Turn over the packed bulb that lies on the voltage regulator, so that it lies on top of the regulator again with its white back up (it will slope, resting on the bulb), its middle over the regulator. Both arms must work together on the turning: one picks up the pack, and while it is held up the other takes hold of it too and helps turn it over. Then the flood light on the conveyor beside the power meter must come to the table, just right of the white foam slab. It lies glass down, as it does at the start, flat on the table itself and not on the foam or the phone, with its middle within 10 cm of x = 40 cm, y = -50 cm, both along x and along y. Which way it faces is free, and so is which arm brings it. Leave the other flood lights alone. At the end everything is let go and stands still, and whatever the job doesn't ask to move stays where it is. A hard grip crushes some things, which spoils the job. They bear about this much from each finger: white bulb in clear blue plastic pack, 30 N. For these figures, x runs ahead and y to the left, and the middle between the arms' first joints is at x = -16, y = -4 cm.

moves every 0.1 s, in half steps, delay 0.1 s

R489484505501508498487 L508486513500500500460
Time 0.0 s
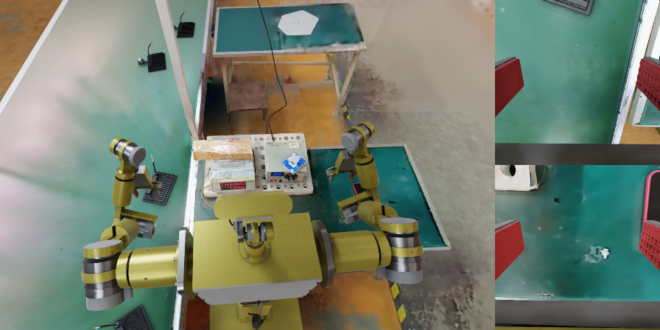C558 R598786405500600499600500508085e613756363 L382787387498600495600502507085e375756345

R475468512504516498488 L520466531501502498460
R450442526509530494492 L539442556506502495460
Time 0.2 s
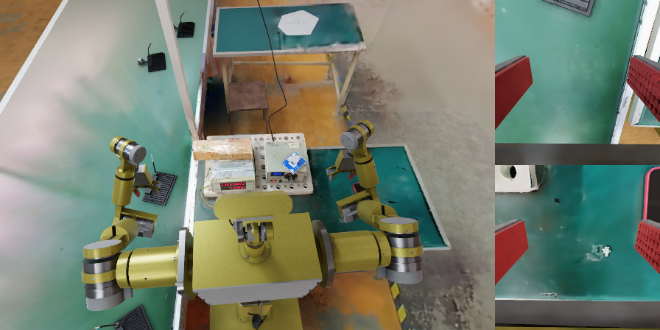C558 R597784405500600499600500503076e611755364 L382786389498600495600502507065e375754346

R430418537513542492500 L556422576511502491476
R409422549515546493500e415440551 L578426580520504485495e520446548
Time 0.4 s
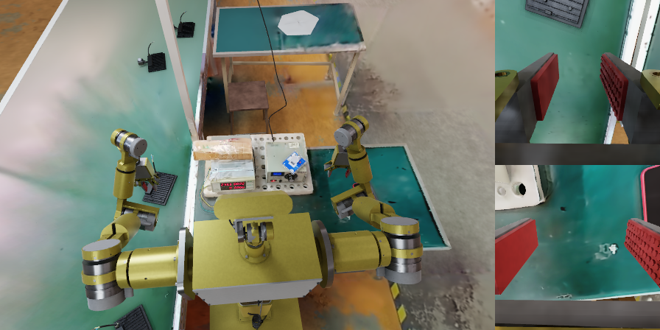C558 R592777408504600502599496488069e604751369 L387780395500600498600500507032e378750352

R396434554516548494500e417436542 L597434578527504480500e519462533
R391456558516548494500 L606450568525504478500
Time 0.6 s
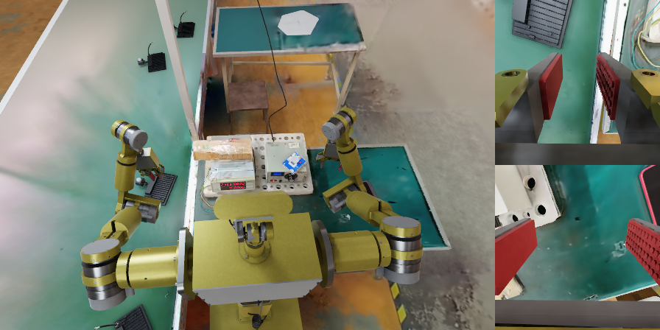C558 R580768415509599507593494464070e592743375 L398771406509599508599490506028e381744357

R381474561516548494500 L619462560525506478500
R381488558518546495500 L628472554528506478500
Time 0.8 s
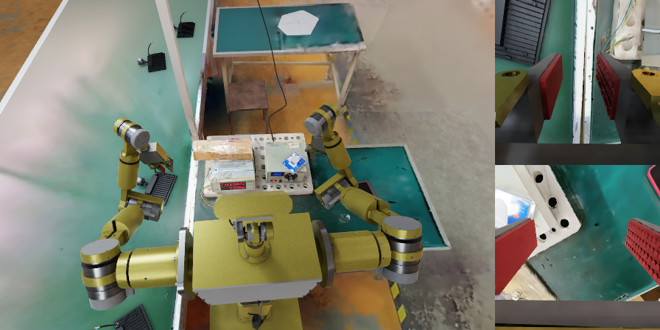C558 R571765420513599510586494450070e585739377 L408768412516598516599484504028e384744358

R386496554518544495500e440452509 L628478551528504478500
R417500535511530498500e469458513 L626482547527504480500
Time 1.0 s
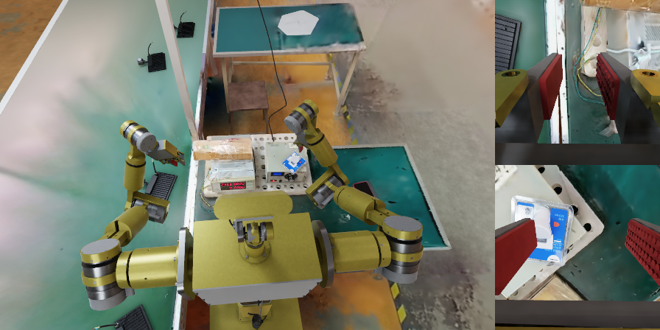C558 R558765427517598514575497434070e576734377 L422765418524594526597475501028e390746357

R449498523508516499500 L622484542523504482500
R473498510504508501500 L591488530516504487500e511516491
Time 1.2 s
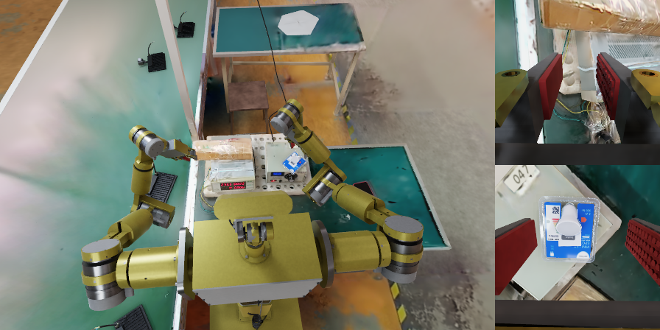C558 R550765431520597516566499425070e573730378 L438763425533587537594466496028e395749356

R489498502 L559492517511504491500e493508493
R494500501e521490512 L527494507507502497500
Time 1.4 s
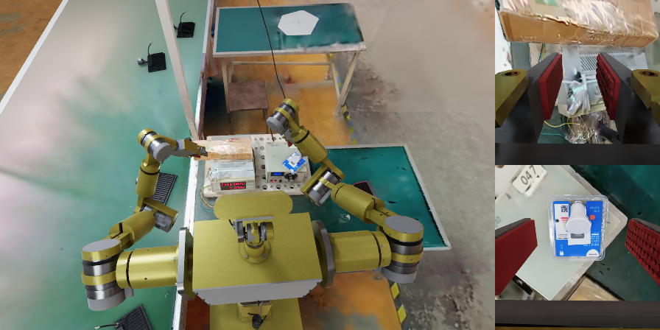C558 R549765431520597517566499425070e572729379 L445763426536585539593463494028e396751355

R496500499e519490511 L507496500
L504494501
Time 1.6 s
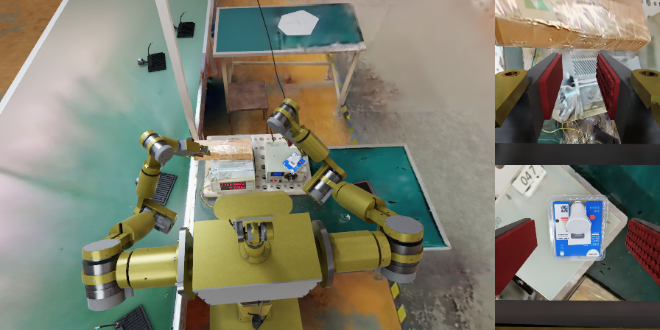C558 R549765431520597516565499424070e574728380 L446763427537584541592462494028e396751354

R494500498 L503494500
R496500499 L502494501
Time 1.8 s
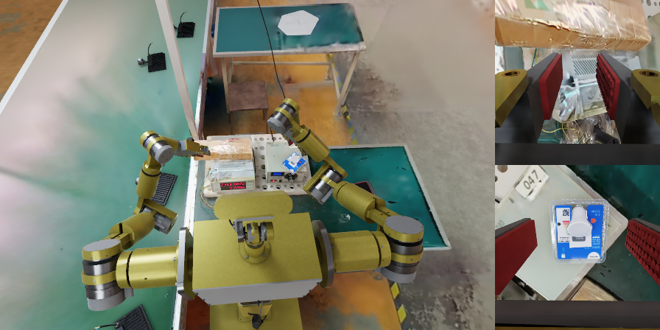C558 R549764432520596518566500425070e574728380 L447763427537584541592462494028e396751354

L503494502
hold
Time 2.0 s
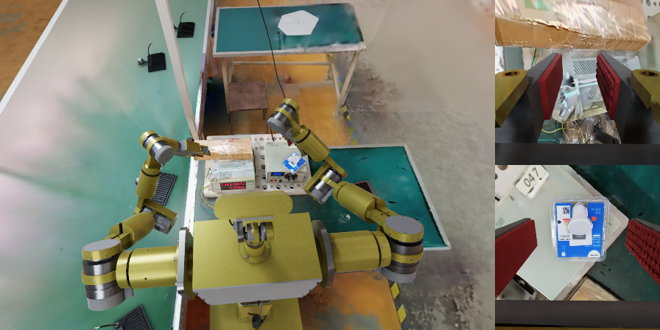C558 R549764432520596517566500425070e574728380 L447762427537584541592462493028e396751354

hold
hold
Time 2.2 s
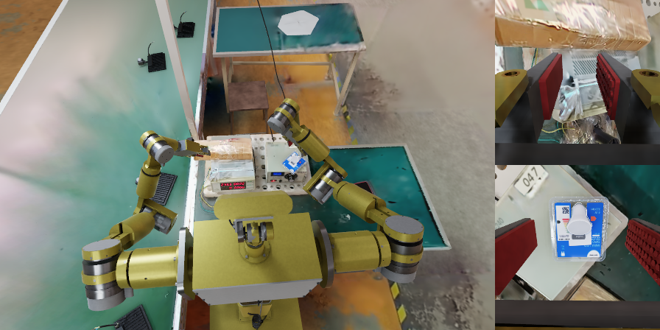C558 R549764432520596517566500425070e574728380 L447762427537584541592462493028e396751354

R500512500500500500484
R500524500502500501484
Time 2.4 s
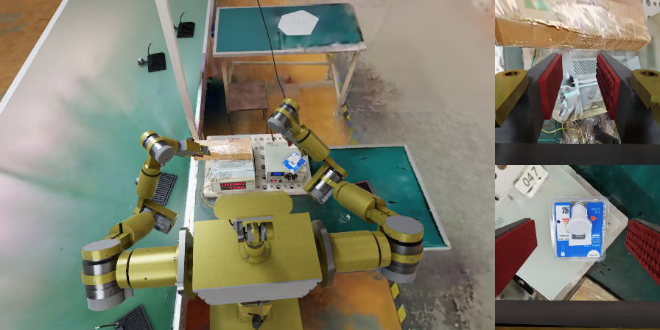C558 R549765432519596518566500425067e575729380 L447762427537584541592462493028e396751354

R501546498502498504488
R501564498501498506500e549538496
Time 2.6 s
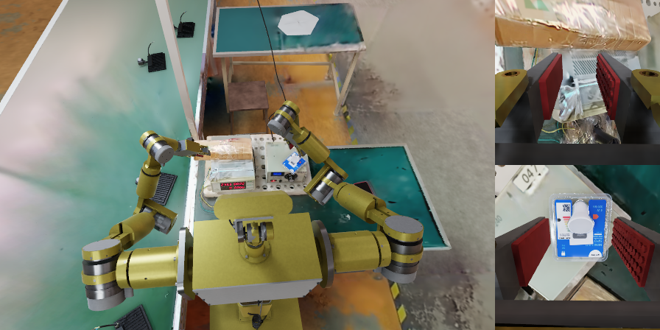C558 R548768432518597518567501425050e576731379 L447762427537584541592462493028e396751354

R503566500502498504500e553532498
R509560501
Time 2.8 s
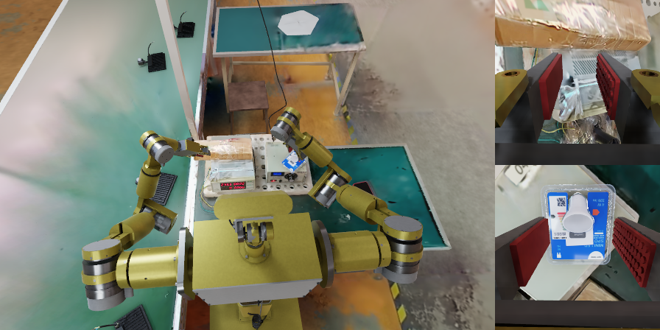C558 R549776432516597520567504426052e581736378 L447762427537584541592462493028e396751354

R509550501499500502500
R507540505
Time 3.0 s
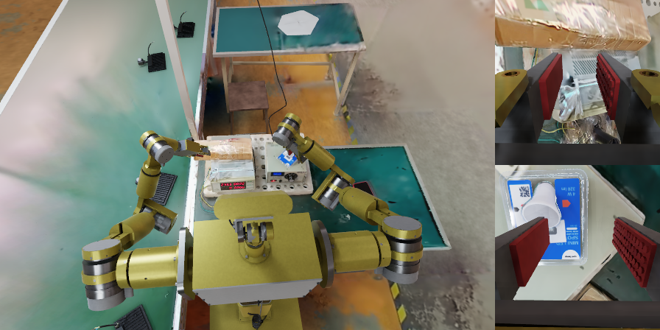C558 R549781432515597520567504426052e584738378 L447762427537584541592462493028e396751354

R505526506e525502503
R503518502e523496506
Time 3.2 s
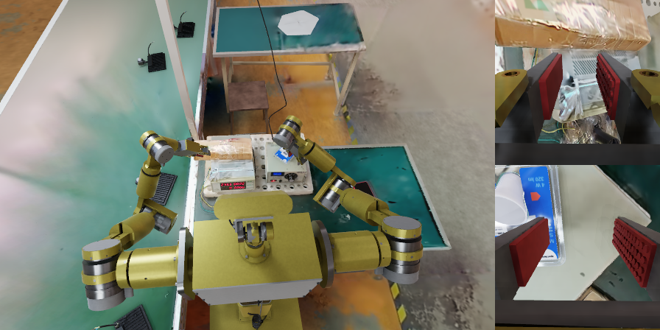C558 R549785432515597519567505426052e586740377 L447762427537584541592462493028e396751354

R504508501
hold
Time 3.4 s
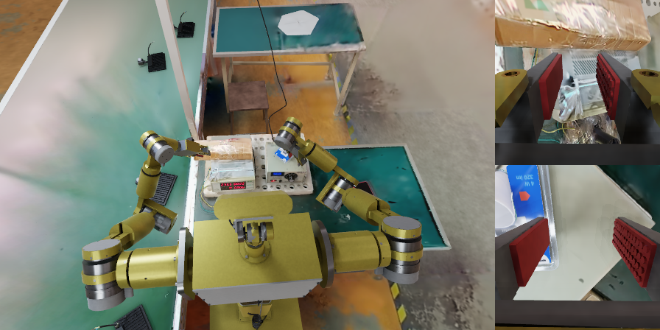C558 R550786433515597519567505426052e588740377 L447762427537584541592462493028e396751354

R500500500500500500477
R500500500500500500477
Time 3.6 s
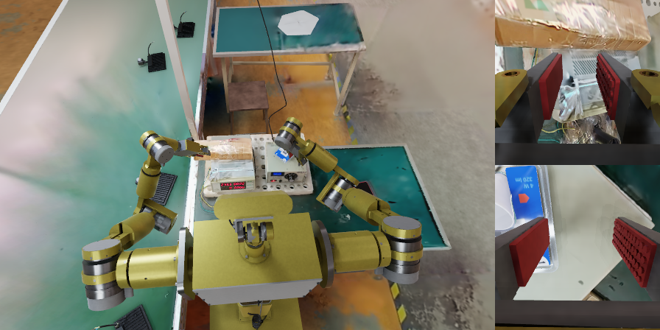C558 R550786433515597520567505426049e588740377 L447762427537584541592462493028e396751354

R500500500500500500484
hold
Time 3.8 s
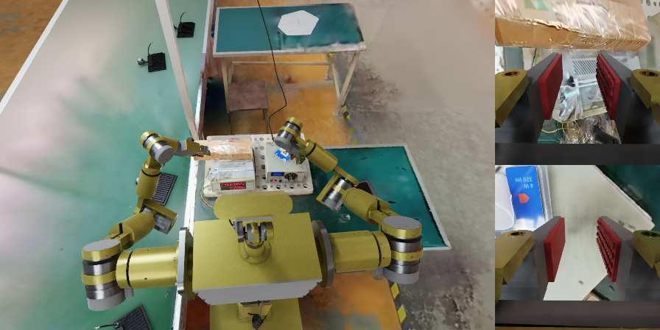C558 R550786433515597520567505426025e588740377 L447762427537584541592462493028e396751354

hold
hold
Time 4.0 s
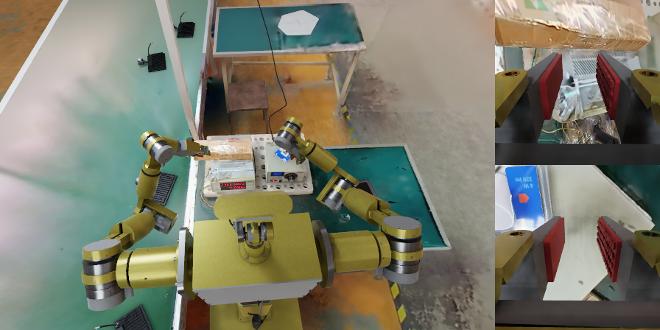C558 R550786433515597520567504426027e588740377 L447762427537584541592462493028e396751354

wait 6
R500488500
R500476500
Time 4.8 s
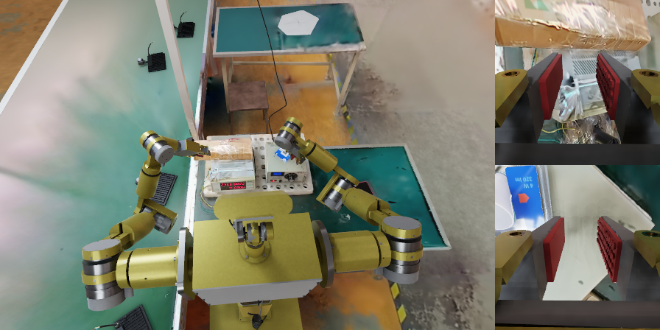C558 R550786433515597519567504426027e588739378 L447762427537584541592462493028e396751354

R495454507500500500540
R493438510501500498540
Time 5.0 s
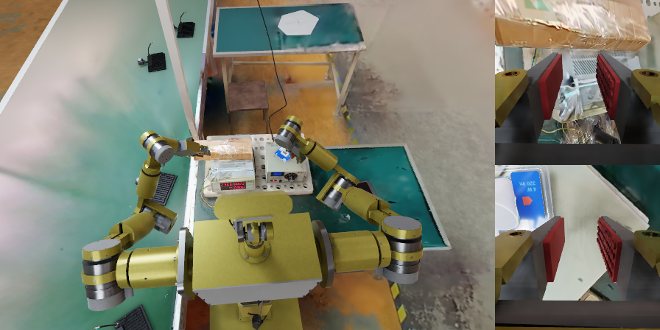C558 R550783433515597519567504426033e587737379 L447762427537584541592462493028e396751354

R483438525501496498534e489436529
R471446538500494497515e486422530
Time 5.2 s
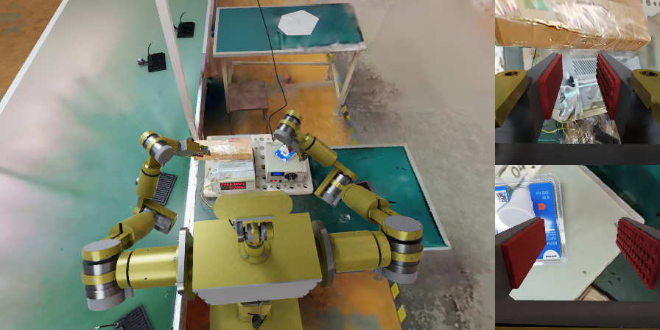C558 R549776435516597520567504426063e585732381 L447762427537584541592462493028e396751354

R467454550499492494500
R460466553499490494500
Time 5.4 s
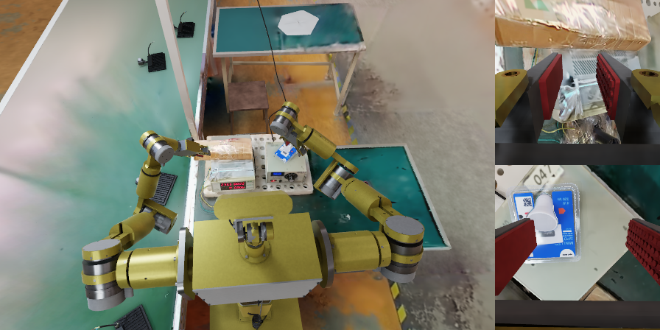C558 R546771439517597519569503428071e583723384 L447762427537584541592462493028e396751354

R471476538501494496500
R484486523500496497500
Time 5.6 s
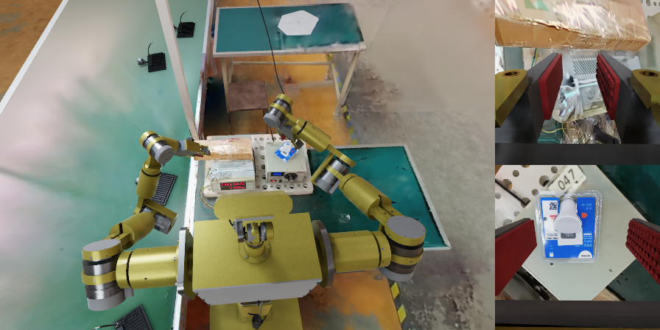C558 R542768445518596520571501430071e579716385 L447762427537584541592462493028e396751354

R490492510e500468507
Re508482506
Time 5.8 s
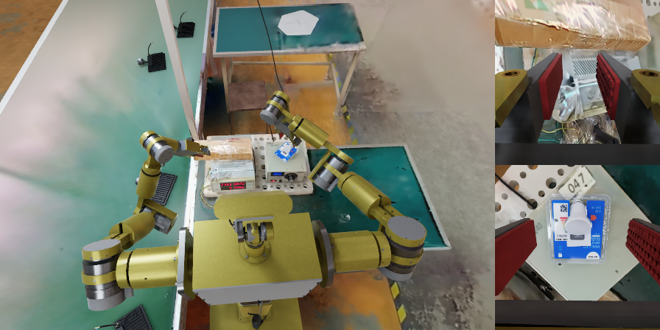C558 R540767446518596520573500431071e577712385 L447762427537584541592462493028e396751354

R505498503
hold
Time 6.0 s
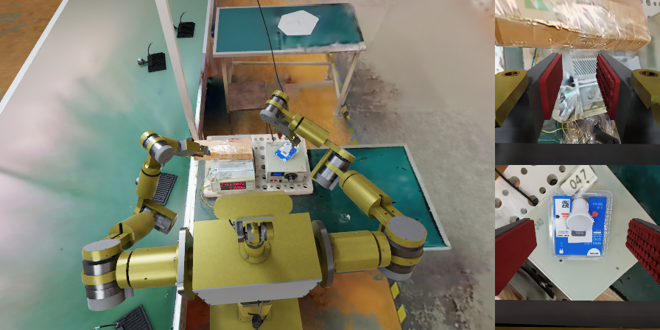C558 R540767446517597519573500432071e578711386 L447762427537584541592462493028e396751354

hold
hold
R500508500500500500484
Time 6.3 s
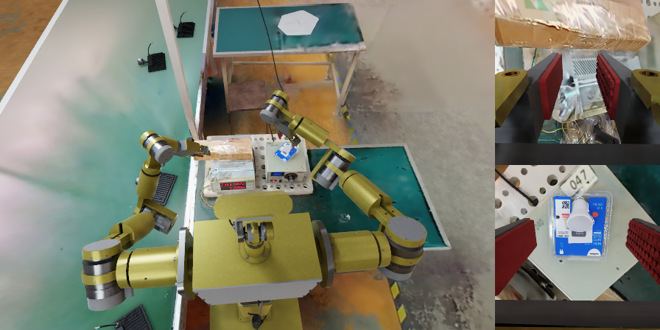C558 R540767446517597519573500432071e578711386 L447762427537584541592462493028e396751354

R502518501502500501484
R504540501502502504488
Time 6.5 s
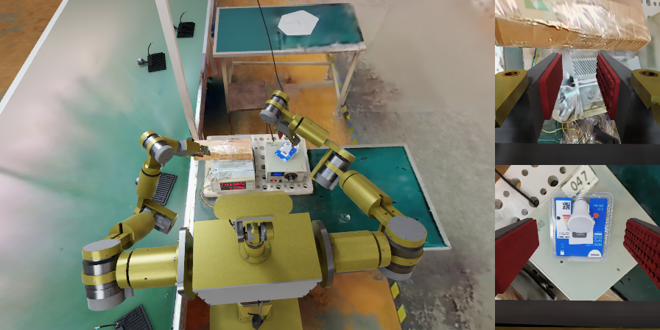C558 R540767447517596520573501432060e578712386 L447762427537584541592462493028e396751354

R506556502
R508556503500502503500e524532497
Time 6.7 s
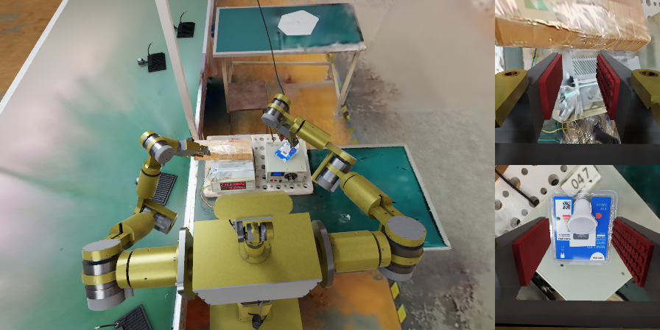C558 R540772447516597521572503431051e580715386 L447762427537584541592462493028e396751354

R507552505e524528497
R508542506
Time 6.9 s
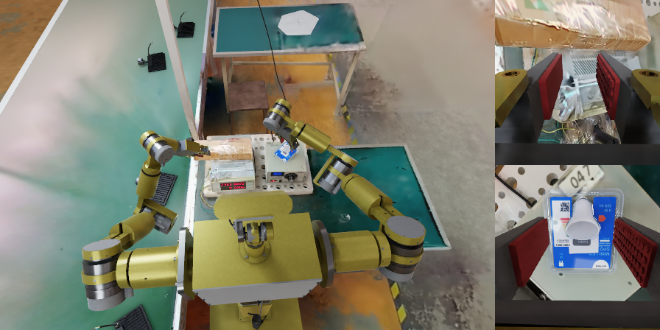C558 R541779448515596521572504431053e582719385 L447762427537584541592462493028e396751354

R505536506
R505524503
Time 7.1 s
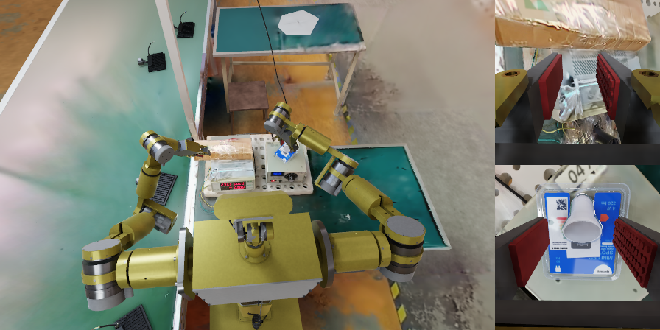C558 R541783448515597521572504430053e583721385 L447762427537584541592462493028e396751354

R503514502
R502506501
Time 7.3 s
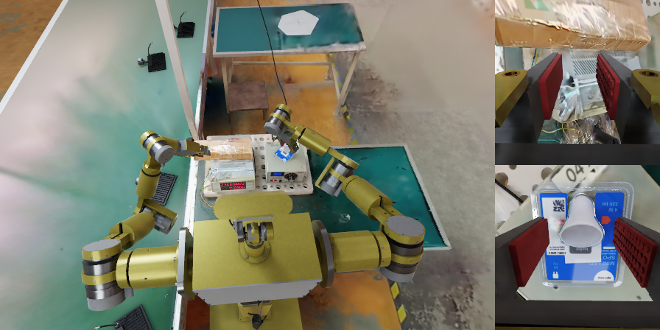C558 R542785449515597521572504430053e583721385 L447762427537584541592462493028e396751354

hold
R500502500502500501476
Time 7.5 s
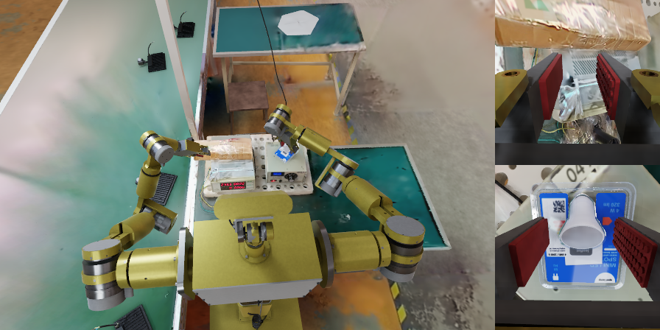C558 R542785449515597521572504430053e584722385 L447762427537584541592462493028e396751354

R500502500502500501476
R501502498500500500483
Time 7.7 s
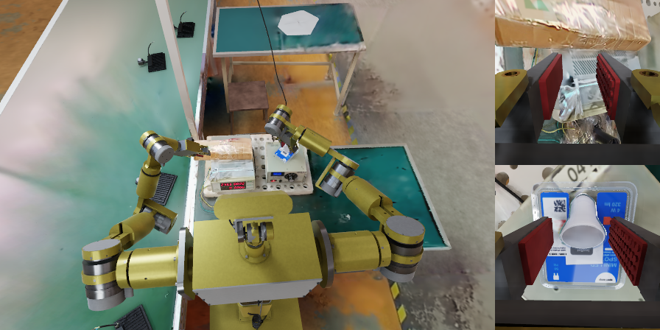C558 R541785449515597522572505431030e584722385 L447762427537584541592462493028e396751354

hold
hold
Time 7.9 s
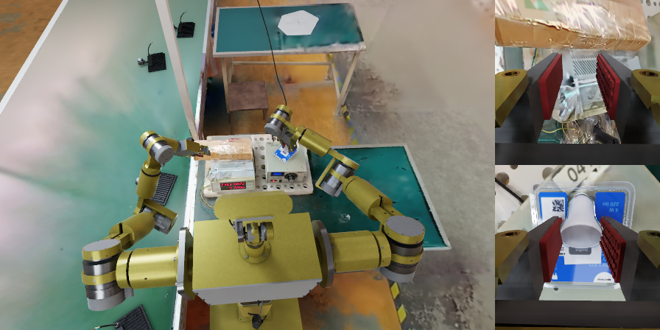C558 R541785449515597522572505431030e584722385 L447762427537584541592462493028e396751354

hold
hold
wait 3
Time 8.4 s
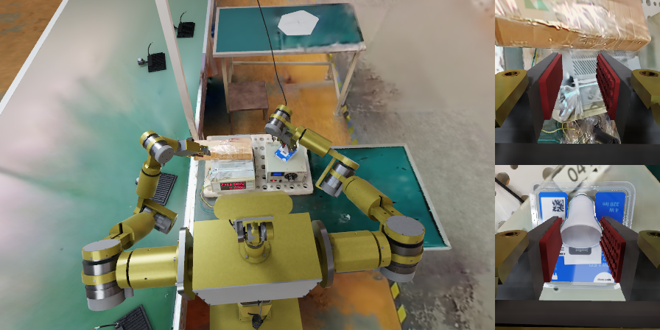C558 R541785449514597522572505431030e584722385 L447762427537584541592462493028e396751354

R499484502 L517498500505502496500
R499470502502500504500 L533498501507502493500
R498452506512502525500 L563496508514504488500
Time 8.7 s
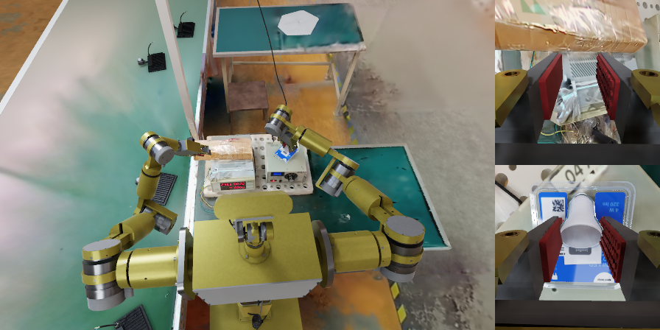C558 R542784449515596522572505431030e585722385 L448762427538582543592461492028e396752353

R494436508521502544500 L589494516520504482500e502534470
R493438510526502560500 L601494520524504480500e500536466
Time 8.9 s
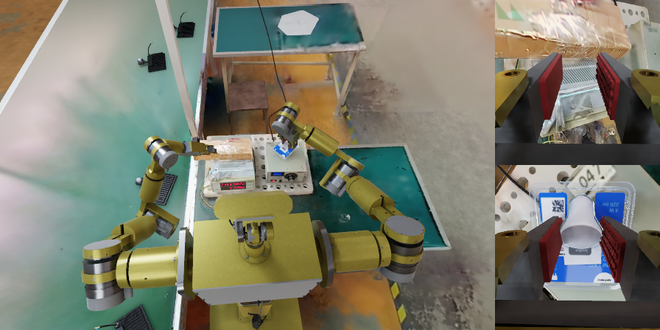C558 R541776450502596528570518431030e592725384 L457760429544576547589456488028e398755351

R494446515528502571500 L603496524524506483500
R492466526525502572500 L605498518523504482500
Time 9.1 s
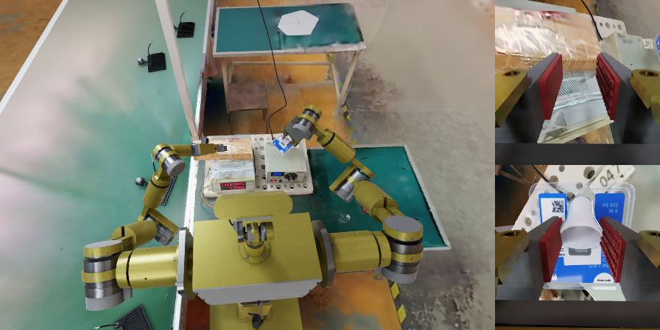C558 R539770452479590538562542434030e604735380 L468759432550568554586452482028e398760347

R487484532523500572500 L607498512524504480500
R490498528515500555500 L610502499525504478500e501542447
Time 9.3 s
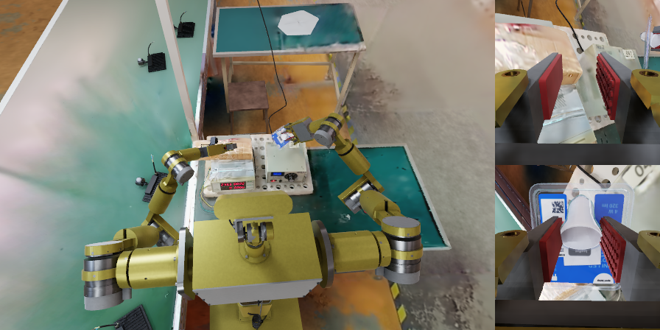C558 R537766455455576547547565440030e614746372 L480758435555558559582447476028e401764342

R497510518507502535500e507558441 L606504492526504477500e494542442
R497506508504500515500e492528473 L599508499527504480500
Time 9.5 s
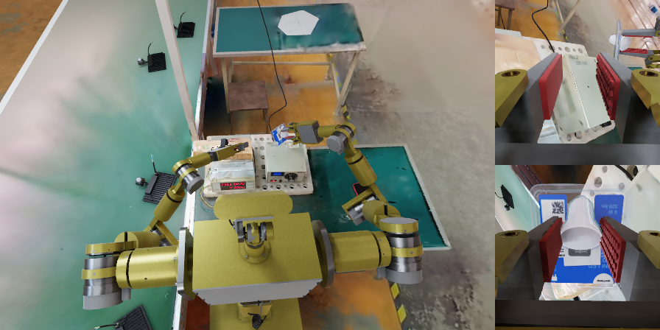C558 R536766459441562551532576444030e617756362 L495757435562543565575443466028e403769334

R500504503 L592518508525504481500
L582524526520504485500e521512473
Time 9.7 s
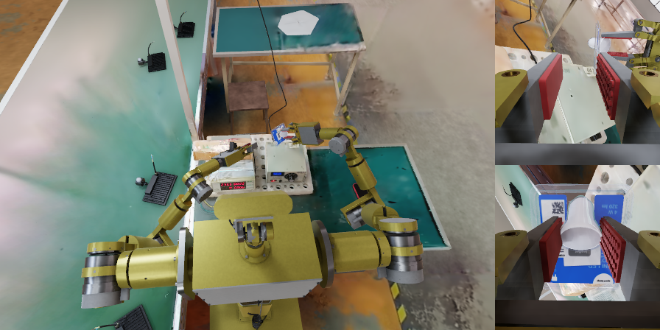C558 R536767458440562551531576443030e617758361 L505758436566531568570441459028e405773328

L572530543512500489500e523496502
L552524537506500495500
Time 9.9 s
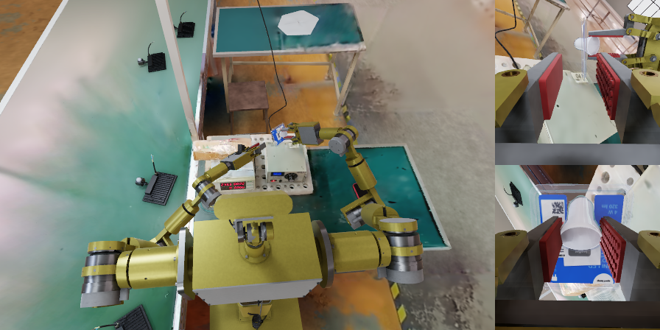C558 R536767458440562551531576443030e617758361 L511761439568526569567440457028e407774327

L532516525
L514506512
